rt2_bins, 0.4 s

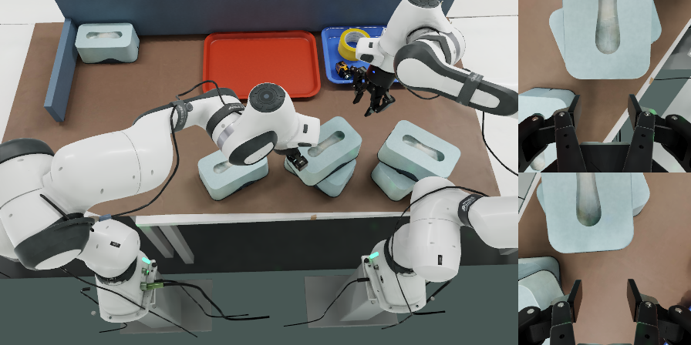R 372 -300 207, -14 18 -97, 87 49 -3, 50. L 219 -90 197, 12 -22 -97, -84 -55 2, 56. Camera -292 11 1175, 43 -1 -90, -2 -100 0

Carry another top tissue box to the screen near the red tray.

0 129 126 128 127 128 128 109 127 126 129 129 128 127 92
